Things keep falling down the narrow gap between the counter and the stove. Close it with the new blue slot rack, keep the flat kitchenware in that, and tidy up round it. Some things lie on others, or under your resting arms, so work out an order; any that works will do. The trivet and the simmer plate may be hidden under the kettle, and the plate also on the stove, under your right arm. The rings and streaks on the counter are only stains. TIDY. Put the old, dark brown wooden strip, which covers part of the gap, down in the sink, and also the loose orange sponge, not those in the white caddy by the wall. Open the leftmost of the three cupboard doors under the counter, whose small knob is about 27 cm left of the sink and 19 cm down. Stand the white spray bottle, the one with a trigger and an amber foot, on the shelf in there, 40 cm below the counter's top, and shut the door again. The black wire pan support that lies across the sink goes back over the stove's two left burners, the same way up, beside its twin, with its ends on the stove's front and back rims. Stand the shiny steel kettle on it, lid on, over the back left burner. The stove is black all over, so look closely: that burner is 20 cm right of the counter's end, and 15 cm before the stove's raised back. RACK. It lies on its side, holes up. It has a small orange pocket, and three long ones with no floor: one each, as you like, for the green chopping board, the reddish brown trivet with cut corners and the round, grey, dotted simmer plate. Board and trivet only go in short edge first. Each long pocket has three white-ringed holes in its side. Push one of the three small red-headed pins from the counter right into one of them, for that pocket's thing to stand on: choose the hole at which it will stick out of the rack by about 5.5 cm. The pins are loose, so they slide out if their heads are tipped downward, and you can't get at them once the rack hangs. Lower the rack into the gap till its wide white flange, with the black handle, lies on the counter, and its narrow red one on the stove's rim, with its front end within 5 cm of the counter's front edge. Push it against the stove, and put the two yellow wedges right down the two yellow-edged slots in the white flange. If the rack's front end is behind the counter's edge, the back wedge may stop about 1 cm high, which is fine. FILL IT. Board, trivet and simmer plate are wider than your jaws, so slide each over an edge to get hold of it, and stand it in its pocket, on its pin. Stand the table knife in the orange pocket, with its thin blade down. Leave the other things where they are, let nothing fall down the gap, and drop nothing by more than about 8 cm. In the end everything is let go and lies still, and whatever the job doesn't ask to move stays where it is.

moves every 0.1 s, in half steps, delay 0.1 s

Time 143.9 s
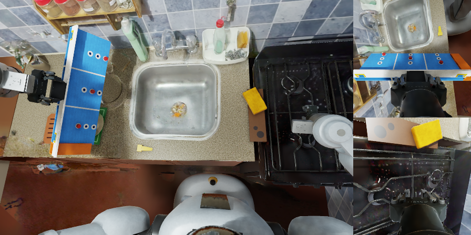C572 R588727316511588547503453588035e633672210 L374651319499596526479526406056e397571212

R537488521498500529512
R537500519497508532517
R527500517498514531512
R504502514499516533516e491532484
R496502511499518533511e491528489
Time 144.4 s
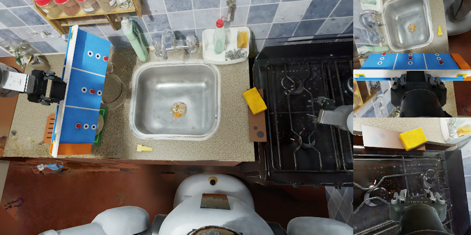C572 R591726320487588546521457588058e632673204 L374651319499596526479526406056e397571212

R487502510499522529516
R477504508499526527511
R464500507499526527516
R457496506498526525511
R447494504499526522514e543350499
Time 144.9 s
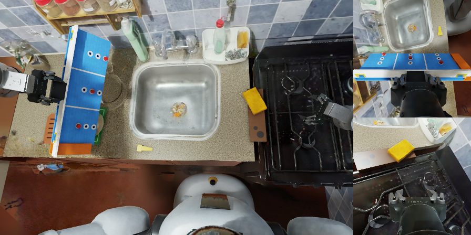C572 R585726322476584549550467580081e631675203 L374651319499596526479526406056e397571212

R441494504499526522509
R446506495493532518507e547282527
R429514492489536520500e524340544
R419514490489536520500e511382554
R416510489491532519500e502408560
